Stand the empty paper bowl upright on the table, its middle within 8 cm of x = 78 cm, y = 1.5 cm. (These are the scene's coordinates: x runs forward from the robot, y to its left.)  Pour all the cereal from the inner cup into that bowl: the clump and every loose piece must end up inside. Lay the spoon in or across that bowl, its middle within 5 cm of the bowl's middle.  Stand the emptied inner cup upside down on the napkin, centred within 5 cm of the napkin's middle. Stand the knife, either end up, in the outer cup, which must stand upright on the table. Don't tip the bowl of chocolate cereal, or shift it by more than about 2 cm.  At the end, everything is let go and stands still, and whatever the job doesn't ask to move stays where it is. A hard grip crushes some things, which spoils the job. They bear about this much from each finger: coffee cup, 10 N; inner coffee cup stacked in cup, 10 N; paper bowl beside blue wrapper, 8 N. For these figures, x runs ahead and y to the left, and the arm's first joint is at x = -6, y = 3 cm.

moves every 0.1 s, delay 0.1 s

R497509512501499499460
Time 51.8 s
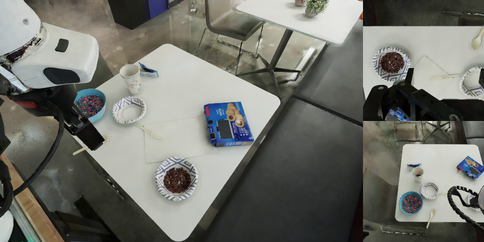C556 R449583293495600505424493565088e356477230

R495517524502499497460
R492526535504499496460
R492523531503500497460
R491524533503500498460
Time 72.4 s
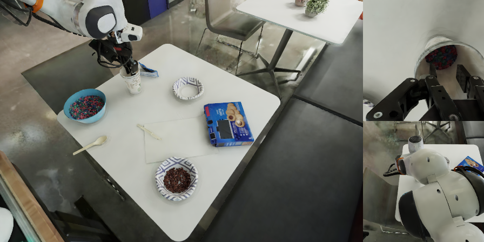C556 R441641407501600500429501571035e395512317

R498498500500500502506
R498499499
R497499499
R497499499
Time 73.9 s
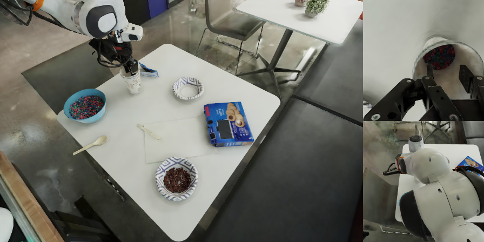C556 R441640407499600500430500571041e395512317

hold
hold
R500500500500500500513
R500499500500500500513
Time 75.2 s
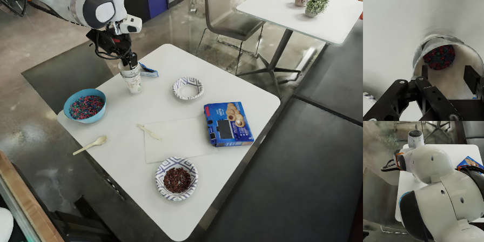C556 R441632409498600500429499571054e395509316

R500494493
R500496493
R500496493
R500496493
R500496493
R500496493
R500496493
R500496493
R501496494
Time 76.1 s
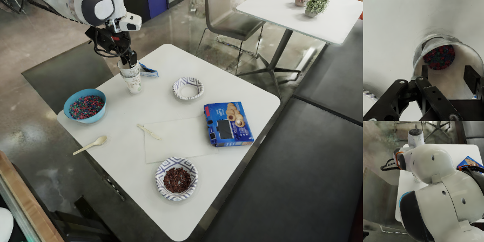C556 R440631408498600500429499571054e394508315

R501496495
R501497497
R501498498
hold
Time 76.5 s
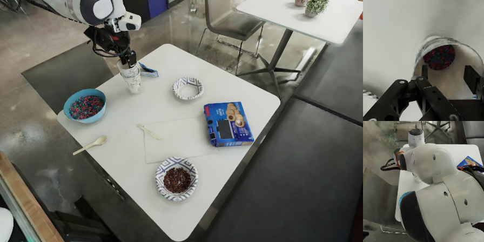C556 R440630407498600500430499571054e394507314

hold
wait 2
R502500500
hold
hold
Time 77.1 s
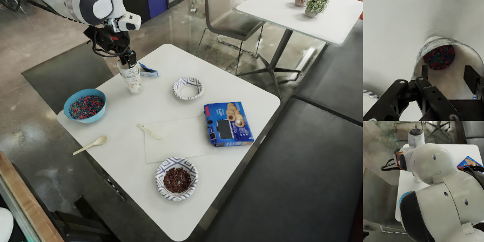C556 R441630407499600500429499571054e394507314

hold
hold
hold
hold
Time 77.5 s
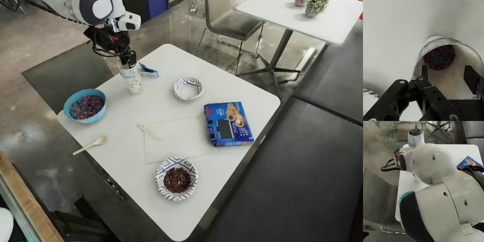C556 R441630407499600500429500570054e394507314

hold
hold
hold
R500477501
R500453501
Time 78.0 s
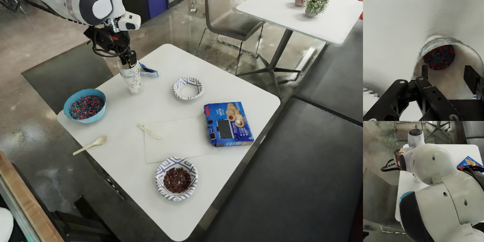C556 R441630407500600500429500571054e394505313

R502432498500502500500
R502419495499504500500
R513436485499510501500
R523458477498516501500
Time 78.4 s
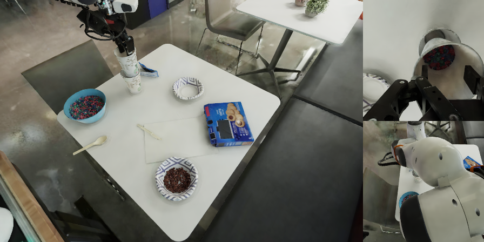C556 R443610407501600502432499573054e392499308

R524482477498515501500
R528499474498518502500
R529505474498520502500
R523505480499517503500
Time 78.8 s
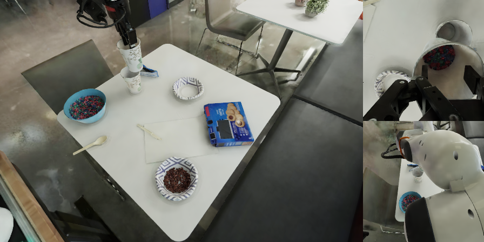C556 R452605400502600500446501584054e393495304

R524509481500519503500
R525514481501521503500
R517513487501517503500
R515523491502517503500
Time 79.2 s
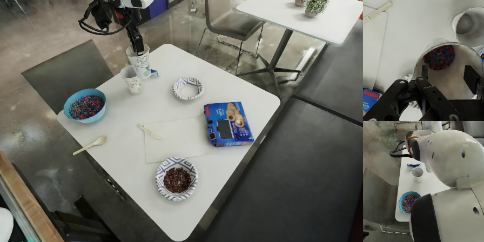C556 R461607392502600498463503593054e395496303

R513533495502517503500
R513539497502517503500
R513548499502517502500
R512552501502516502500
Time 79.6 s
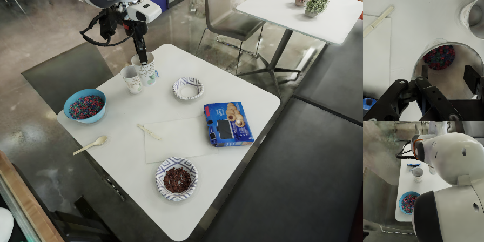C556 R464615388502600498478502597054e396498305

R510551502502515502500
R508542504502512502500
R507536505502509502500
R505530507502507502500
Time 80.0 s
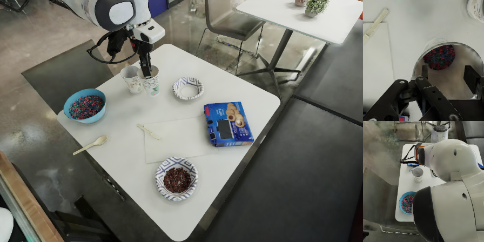C556 R467628386502600498490502599054e399502308

R504526507502506502500
R504523508502505502500
R504521508502504502500
R504519509502503502500
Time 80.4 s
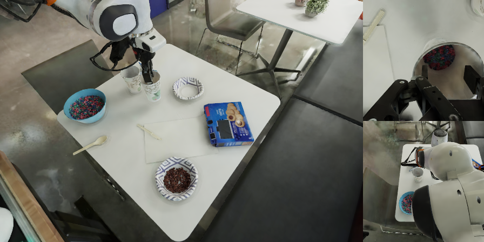C556 R467633386502600498494502600054e399505310

R503518509502503503500
R503517509502503503500
R503517510502503503500
R504516511503503502500
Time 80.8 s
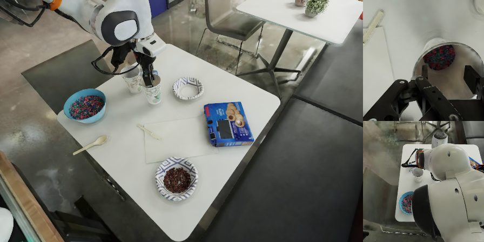C556 R467636385502600498495503600054e400506311

R503513512503502502500
R503511512503502502500
R502509511502502503500
R501508511502502503500
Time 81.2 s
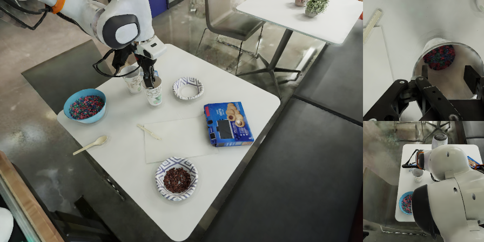C556 R468638385502600498496502600054e400507312

R501507511502501503500
R501507511502501503500
R501507511502501503500
R501507511502501503500
R501508511502501503500
R501508510502501503500
R501507509502501503500
R501506508501500503500
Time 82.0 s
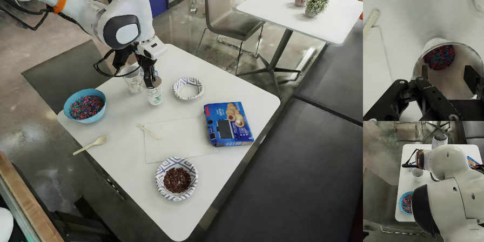C556 R468638386502600499497501600054e400508312

R500505508
R500505507
R499505506
R499505506
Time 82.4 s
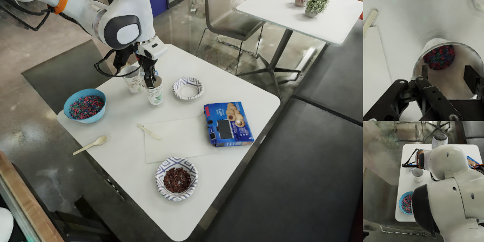C556 R468638386502600499497501600054e401509312

R499505506
R499505506
R499505506
R499505506
R500504505
R500503503
R500501501
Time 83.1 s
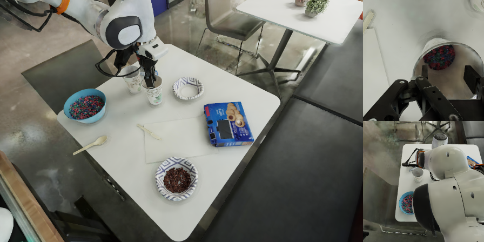C556 R468640388500600500498500600054e402510313

hold
hold
hold
R499502500
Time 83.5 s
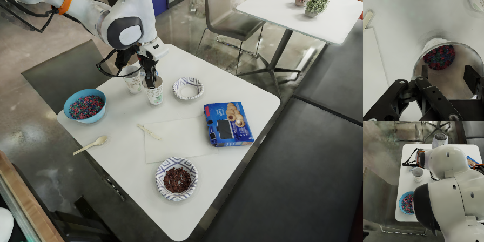C556 R468640388500600500498500600054e402510313

R499506500
R500508500
R500508500
R501507500
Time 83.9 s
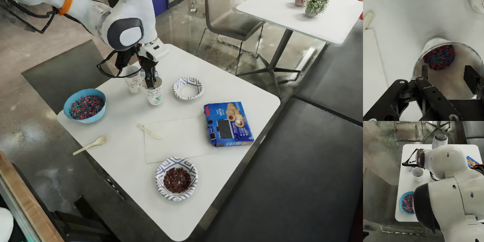C556 R468641387499600499497501600054e402511313

R501504501501500499486
R501502501501500499486
R501501502501500499489
R501501501
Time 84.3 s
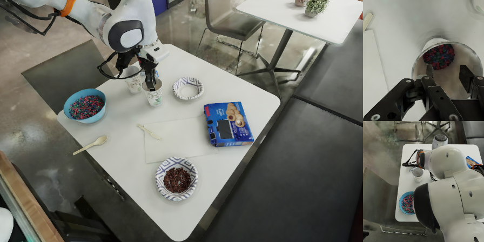C556 R468642387499600499497501600040e402511314

R501501501
R500500500500500500500
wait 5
R499478497500501500496
R498455496
R492438482500508500500
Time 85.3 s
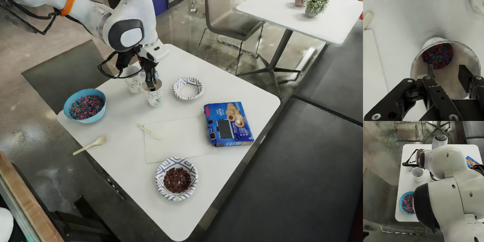C556 R468640388499600499497501600036e402509312

R487427467500515499500
R480442452499521499500
R472462442498524499500
R473481449498519499500
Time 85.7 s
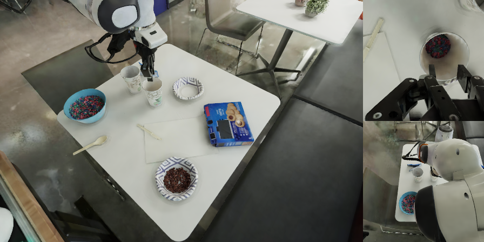C556 R467623382498600501513499599036e398500306

R475502451498519498500
R479515455499519497500
R482520459499519497500
R482524459499519497500
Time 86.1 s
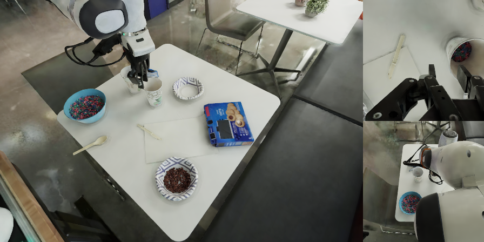C556 R461626370497600499530502595036e395493300

R482524461500520497500
R482521464501520497500
R483525468502517497500
R485529472502514497500
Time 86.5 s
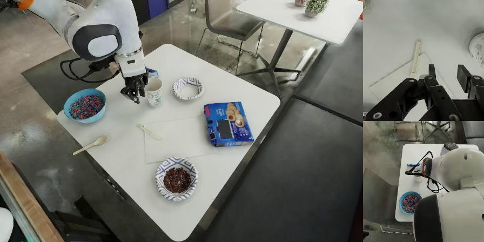C556 R457635361498600499546502589036e394493301

R487532476502512498500
R491526483501509498500
R494526488501507498500
R497524492501505497500
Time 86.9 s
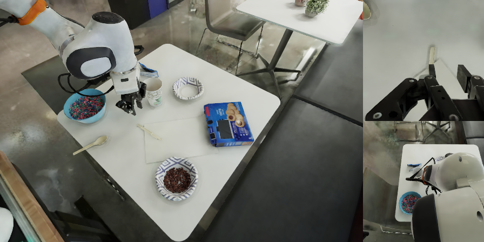C556 R454644355497600499553502585036e394495302

R499522494501505497500
R500520494501504498500
R500517495501503498500
R501514496501502498500
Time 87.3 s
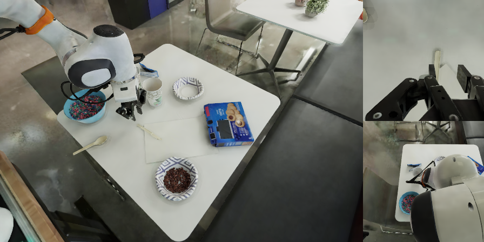C556 R453650353498600499556502583036e396498305

R502511497
R502510498
R502509499
R502509499
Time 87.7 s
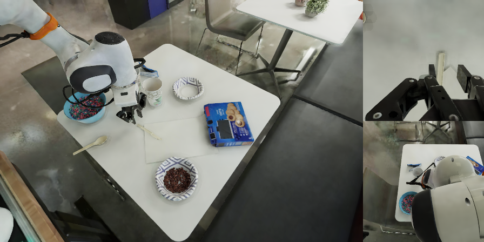C556 R452654352498600499557502582036e397499306

R503507499
R503504500
R504502500
R504500501
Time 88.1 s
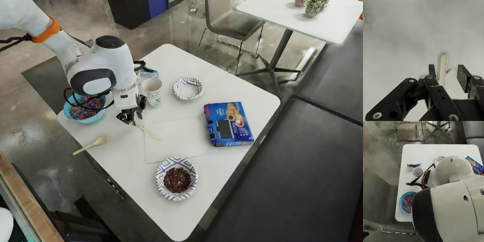C556 R452655352498600499557502582036e397500307

R504499501
R504499501
R504500500
R503500500
R503500500
R503500500
R503500500
R503500500
R502500499
R501500499
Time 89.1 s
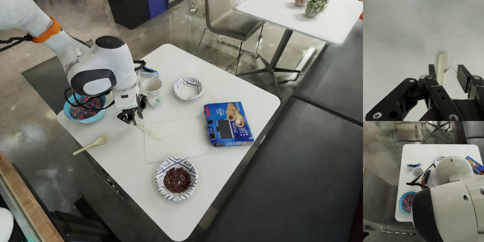C556 R453655353499600500557501582036e398501307

hold
R499499498
R499499498
R499499498
R497507498500501500488
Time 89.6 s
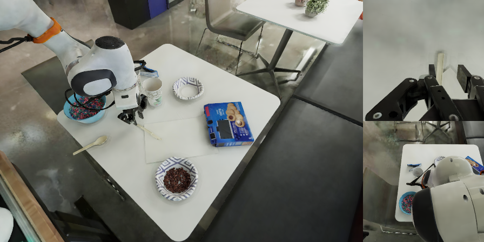C556 R453655353499600500557500582036e398501307

R495513499500501499488
R495517498500501499491
R496515498
R497513498
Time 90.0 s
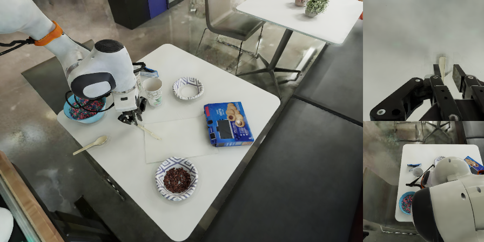C556 R452659353500600500557500582024e398503309

R499511499
R501509501
R501509501
R502510502
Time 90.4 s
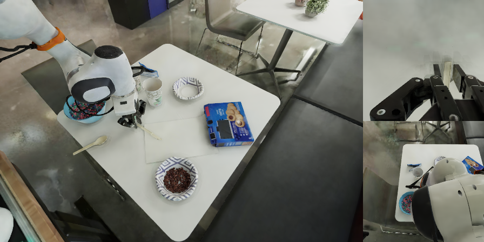C556 R451662352500600500558500582024e399505310

R502510503
R502508503
R502506503
R502503503
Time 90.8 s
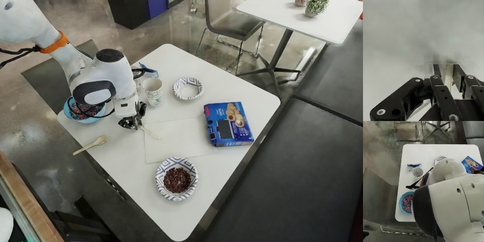C556 R451665352500600500558500582024e400506311

R502501503
R502500503
R502500503
R501500502
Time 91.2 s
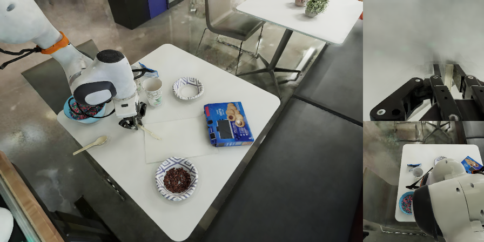C556 R451665352500600500558500582024e400507311

hold
hold
hold
hold
R500501500500500500476
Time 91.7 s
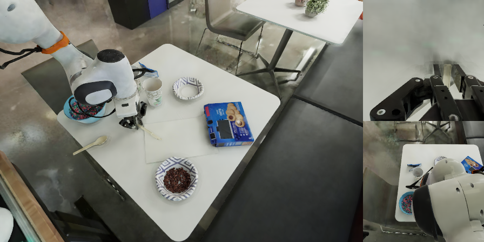C556 R451665352500600500557500582024e400507311

R500501500500500500476
R500500500500500500478
R500500500500500500488
R500500500500500500490
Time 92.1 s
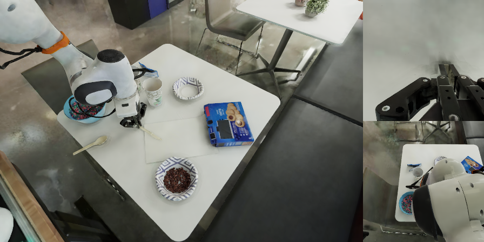C556 R451665353500600500557500582010e400507311

R500500500500500500490
R500500500500500500490
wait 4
R500492500
R500483500
R500475500
R499467499
R497470497
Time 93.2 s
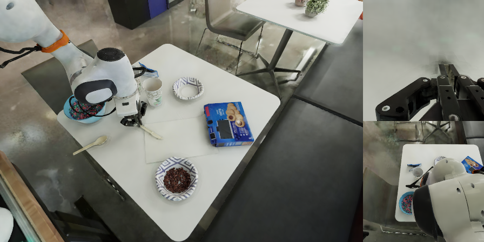C556 R453662354501600502558498582009e400506311

R494476494
R492484492
R492489490497499501491
R492491490497499501491
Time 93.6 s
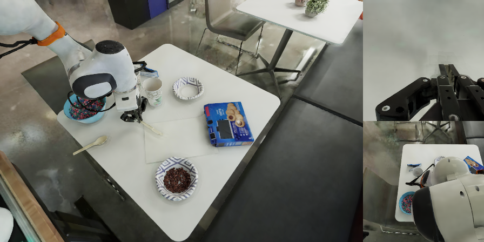C556 R453658355501600503558497582009e399503309

R493491490497499501491
R494491490497499501491
R494491491497499501491
R494491491497499501491
R494491491
R494491492
R495491492
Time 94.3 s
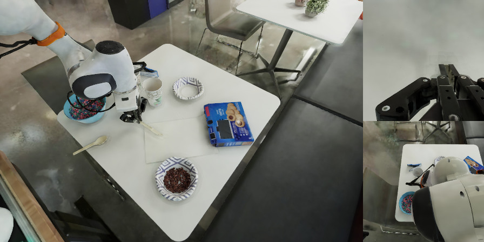C556 R453659354500600502557498582009e399503309

R495491493
R495492494
R495493494
R495493494
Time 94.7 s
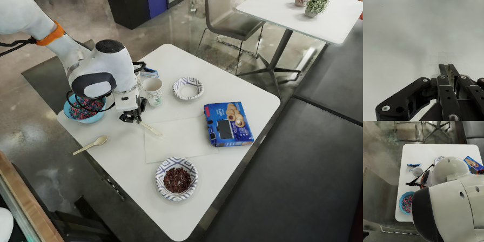C556 R452658354500600501557499582009e398502309

R496493494
R496493495
R497494496
R497495496
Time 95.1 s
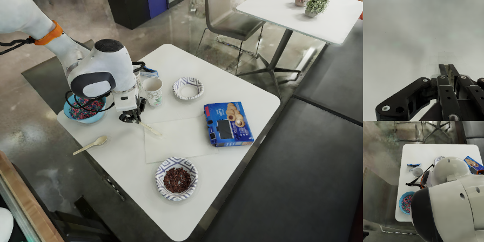C556 R452657353500600501556499583009e398502308

R497496496
R497496497
R497496497
R498496497
R498496497
R498496497
R498496497
R498496497
R498496498
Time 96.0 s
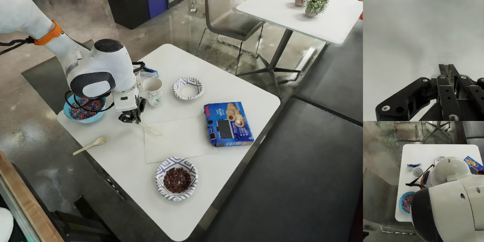C556 R452657353500600500556500583009e397502308

R498497499
R498498500
hold
hold
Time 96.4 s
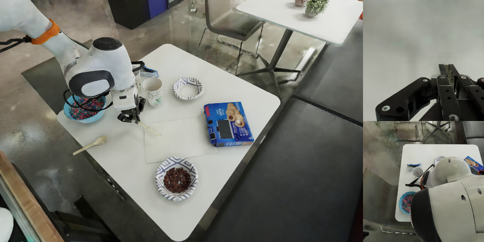C556 R451656353500600500557500582009e397501308

hold
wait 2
R498482512507504503491
R495464524513508506491
R492447536519511509491
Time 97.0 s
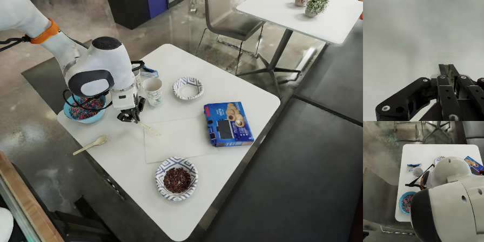C556 R451654355499600503559498581009e397499305

R490436541523512512491
R489432541524511513491
R489433540525511513491
R488437541524511513491
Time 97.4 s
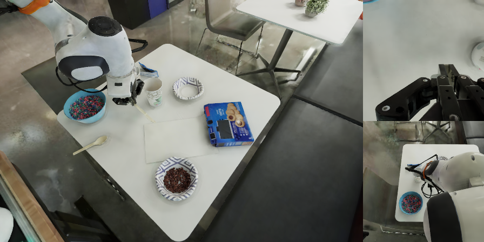C556 R449635368490596525571489570009e398491296

R488442542523511513491
R488448545523510513491
R489451549523510514491
R492453552523510515491
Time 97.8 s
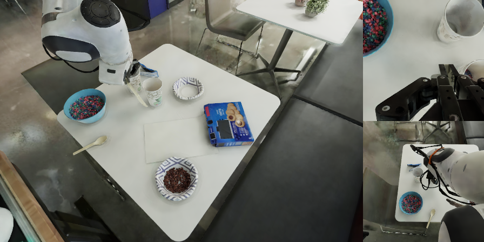C556 R444618380481586547580486558009e396486288

R494454554522510515491
R496456555522510515491
R497458556523510515491
R497467555522509515491
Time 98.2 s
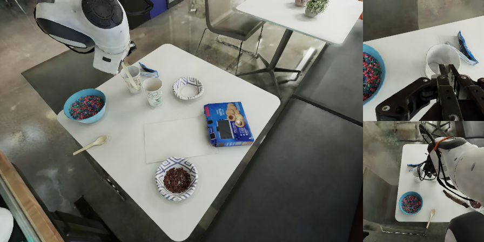C556 R440604395474571565587489547009e396484286

R498475553521509515491
R503487541516507511491
R504498543516507512491
R504503548517508514491
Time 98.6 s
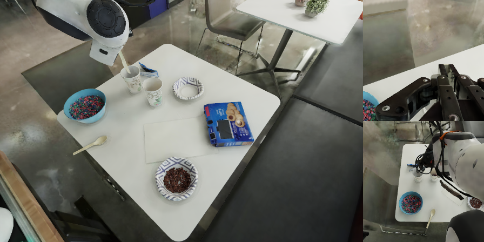C556 R436595406469555578591494540009e398486287

R506506540514507511491
R509524533511506508491
R511538526509505506491
R512536521508505505491
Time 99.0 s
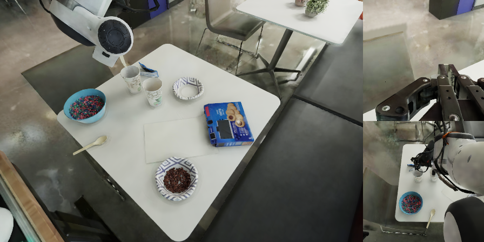C556 R434597414467543584593500537009e402490291

R514544515506504503491
R515548510504504501491
R515542508503504500491
R514545507503504500491
